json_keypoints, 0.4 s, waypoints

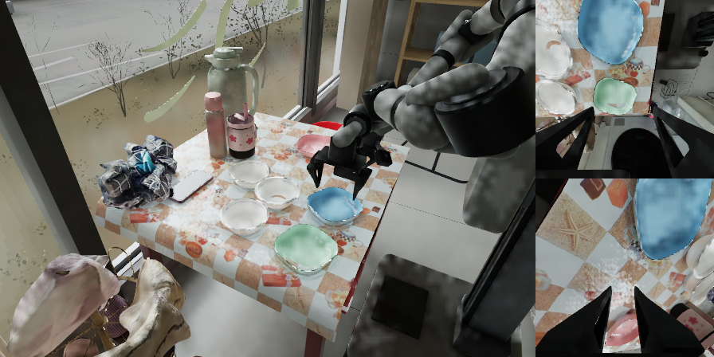R 333 -95 71, 25 23 -94, 68 65 34, 34. L 308 177 176, 1 -1 -100, -100 1 -1, 89. Camera 130 821 673, 40 -71 -58, -87 -49 0
{"right": {"points": [303.1, -122.6, 183.8, 314.9, -112.1, 61.8, 351.5, -77.3, 80.2]}, "left": {"points": [307.7, 178.1, 296.0, 253.8, 178.0, 175.7, 363.0, 176.6, 176.3]}}

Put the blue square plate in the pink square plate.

{"right": {"points": [270.2, -64.7, 193.8, 277.7, -52.8, 71.6, 304.2, -9.1, 89.4]}, "left": {"points": [307.2, 175.9, 296.0, 253.3, 175.8, 175.7, 362.5, 174.5, 176.3]}}
